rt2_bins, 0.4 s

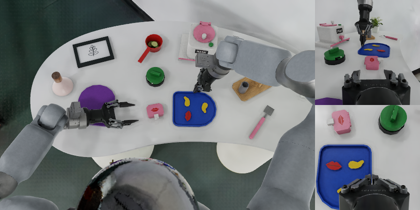R 540 -144 14, -1 29 -96, 100 2 0, 4. L 436 83 29, 25 -91 -32, -96 -27 2, 63. Camera 2 -20 1143, 39 2 -92, 4 -100 0

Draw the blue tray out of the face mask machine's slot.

0 128 128 128 128 128 128 255 127 123 126 130 126 123 94
